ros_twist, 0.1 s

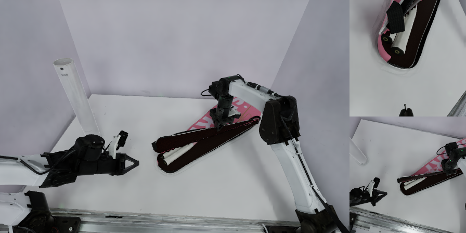R 441 -195 65, -1 0 -100, 90 44 -1, 2. L 194 147 116, 43 -73 -53, -40 -68 61, 0. Camera -174 7 670, 75 1 -66, 3 -100 2

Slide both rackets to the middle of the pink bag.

right_twist: {linear: {x: 0.000, y: 0.000, z: 0.000}, angular: {x: 0.00, y: 0.00, z: 0.00}}
right_gripper: {position: 0.000}
left_twist: {linear: {x: 0.077, y: -0.153, z: -0.047}, angular: {x: 1.15, y: -0.05, z: -0.14}}
left_gripper: {position: 0.000}
